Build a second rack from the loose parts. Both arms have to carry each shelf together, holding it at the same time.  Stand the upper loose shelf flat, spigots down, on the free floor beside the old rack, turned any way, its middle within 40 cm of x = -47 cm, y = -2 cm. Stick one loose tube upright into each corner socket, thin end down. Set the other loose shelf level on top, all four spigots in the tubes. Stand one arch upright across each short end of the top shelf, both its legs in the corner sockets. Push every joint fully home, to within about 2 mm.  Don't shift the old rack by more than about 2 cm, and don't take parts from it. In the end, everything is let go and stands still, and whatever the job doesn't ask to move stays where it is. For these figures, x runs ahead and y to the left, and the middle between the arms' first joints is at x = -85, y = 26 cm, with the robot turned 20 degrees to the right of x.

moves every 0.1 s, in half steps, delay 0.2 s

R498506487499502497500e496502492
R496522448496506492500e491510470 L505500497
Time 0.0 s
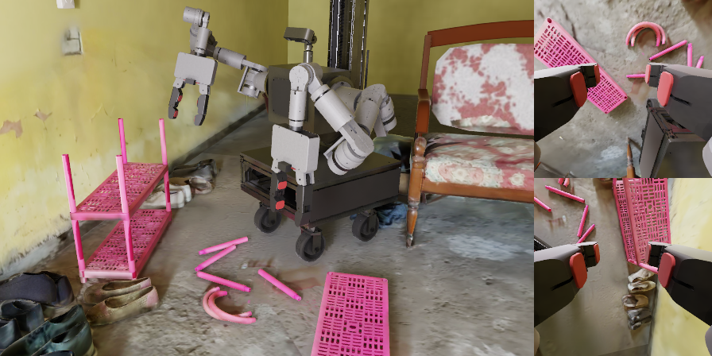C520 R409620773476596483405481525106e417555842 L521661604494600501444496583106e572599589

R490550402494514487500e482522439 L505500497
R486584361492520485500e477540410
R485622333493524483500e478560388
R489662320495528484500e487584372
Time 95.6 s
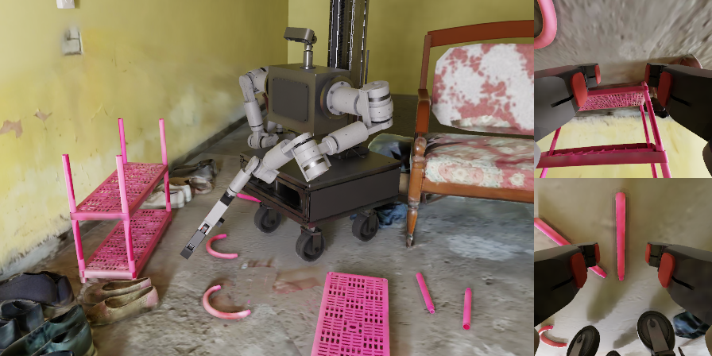C520 R518737882501600500597499525106e487663834 L423732674441580502483490402106e534608632

L536524364502500492500e507440452
L569534354503496484500e510442455
L594536348503490478500e514444456
L619534343502488473500e517446459
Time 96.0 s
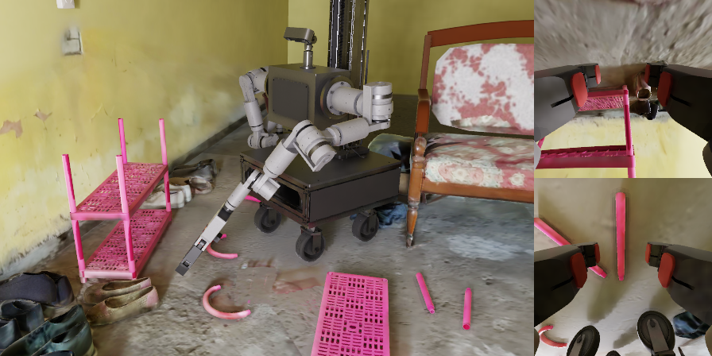C520 R518737882501600500597499525106e487663834 L426736648442581503483492402106e535597623

L633528350505482470500e519450462
L638520360505478470500e519454466
L636514378502482473500e520462471
L618506402501482477500e516468478
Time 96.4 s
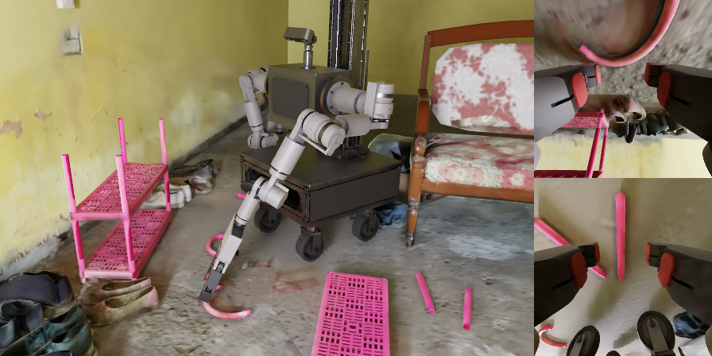C520 R518737882501600500597499525106e487663834 L452743617460591501494498400106e538586615

L588500430501484484500e511478485
L554500463501492490500e508486490
L519498487e503496497
L503498497
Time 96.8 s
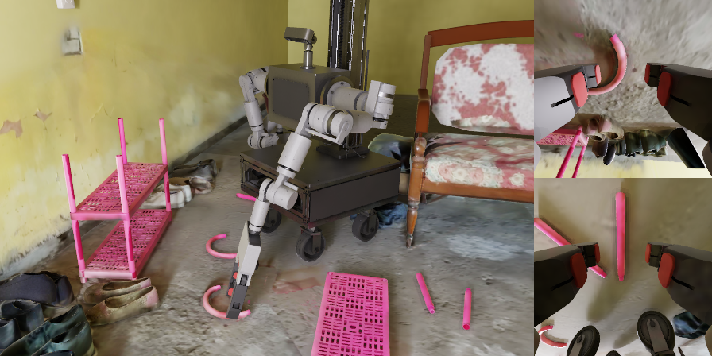C520 R518737882501600500597499525106e487663834 L474744598473596498505499400106e541580611

hold
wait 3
L495522503e494522506
L487560508e486562517
L487570515e487572519
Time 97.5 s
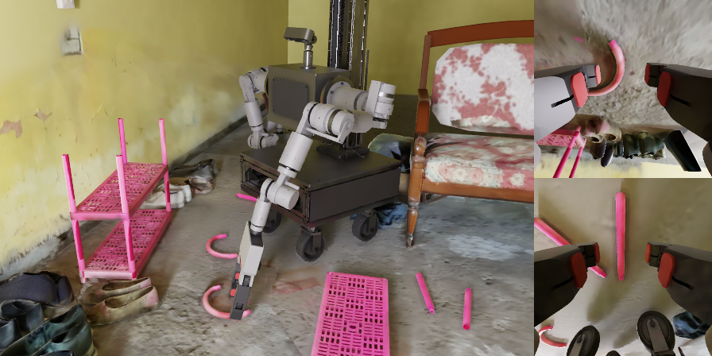C520 R518737882501600500597499525106e487663834 L475745597474597498506499400106e542581611

L498540514e494540511
L503512509
hold
hold
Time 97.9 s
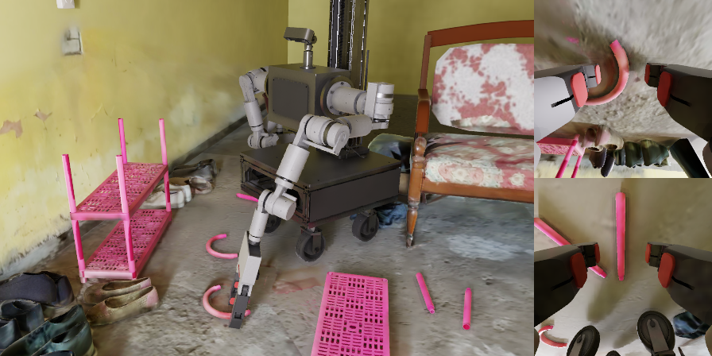C520 R518737882501600500597499525106e487663834 L474755600475597498505500400106e540590613

hold
L501502498
L501504498
L500504500
L499504502
L499504502
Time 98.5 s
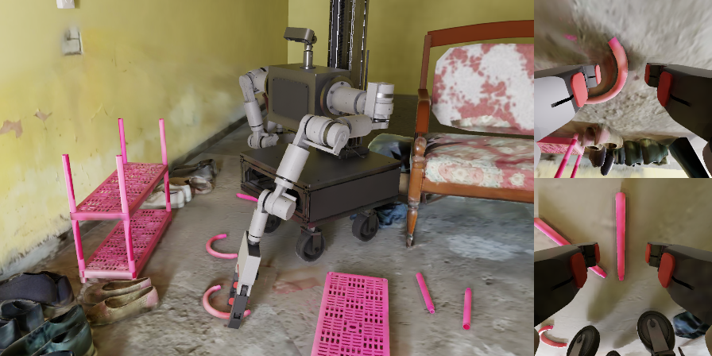C520 R518737882501600500597499525106e487663834 L473754599474597498505499400106e540590613

L500504500
hold
L500504500
L500504500
